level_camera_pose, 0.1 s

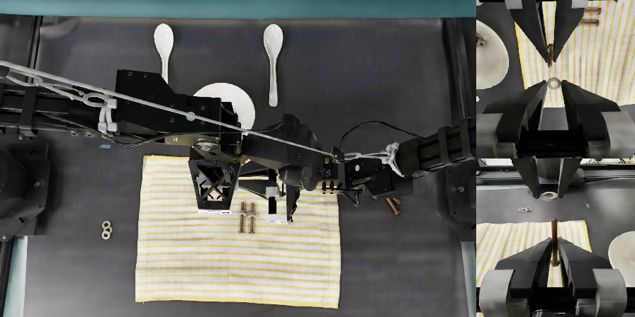R -14 704 164, -99 16 1, 1 1 100, 4. L -35 645 161, 2 100 -1, -2 -1 -100, 14. Camera 797, -1 96 27, 100 1 0
R497676291401516501501501600004 L491661290502600499498499400014

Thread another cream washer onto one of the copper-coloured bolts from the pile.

R495673291401512501501501600000 L492659291504600499498499400000
